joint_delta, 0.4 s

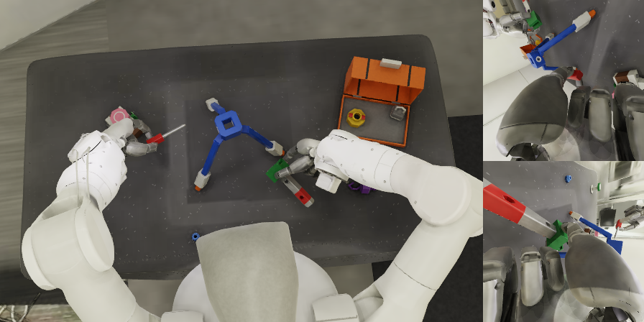R joints 125 -35 -64 104 4 0 -19, 391 -106 113, -39 68 -63, -54 39 75, 37, tips -50 -75 197, -47 -119 196, -23 -77 97, -4 -81 91, 15 -88 82. L joints 145 -16 -94 102 14 0 10, 478 202 205, -8 -59 -80, 78 46 -42, 14, tips -41 86 194, -40 109 194, -21 75 100, -1 76 94, 18 83 84. Camera 75 26 1538, 24 -2 -97, -10 -100 0

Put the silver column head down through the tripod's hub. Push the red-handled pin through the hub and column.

R489496514481548525482486i500500500 L487508521485482534515486t500500500i500500500m500500500r500500500
